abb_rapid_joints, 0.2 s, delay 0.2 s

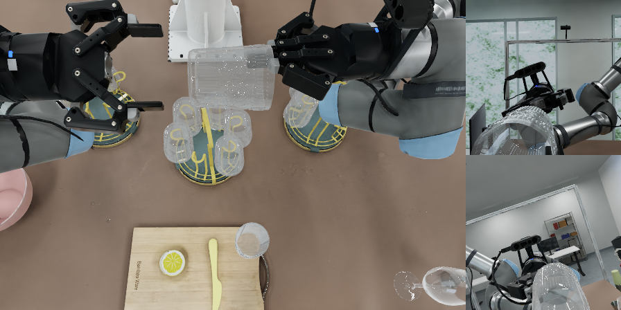R joints 61 -36 62 36 128 68, 595 -62 534, 1 100 0, 94 -1 -33, 87. L joints -57 -139 -71 -209 -123 -44, 565 53 517, 5 -100 0, -100 -5 0, 7. Camera 834 -16 815, -40 9 -91, 7 100 7
T_ROB_R: MoveAbsJ [61.0,-35.7,62.3,35.6,127.9,68.5], vmax, fine, tool0;
T_ROB_R: g_MoveTo 87.4;
T_ROB_L: MoveAbsJ [-57.2,-139.5,-70.7,-209.3,-123.4,-44.4], vmax, fine, tool0;
T_ROB_L: g_MoveTo 7.5;

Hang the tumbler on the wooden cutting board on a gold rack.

T_ROB_R: MoveAbsJ [58.4,-34.2,59.5,35.3,126.7,65.7], vmax, fine, tool0;
T_ROB_L: MoveAbsJ [-57.2,-139.5,-70.7,-209.2,-123.3,-44.4], vmax, fine, tool0;
T_ROB_L: g_MoveTo 0.0;
